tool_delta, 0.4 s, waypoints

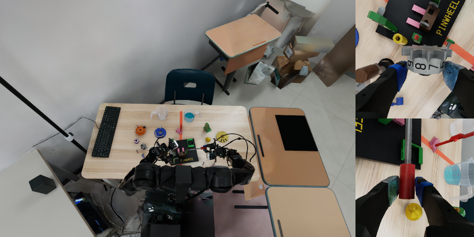R 199 1178 452, -74 52 41, -11 -71 70, 18. L -27 1111 389, 38 88 30, 55 5 -83, 42. Camera 1268, 2 87 50, 100 -2 0

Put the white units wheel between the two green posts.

R500500500500500500482 L556503528458485520458
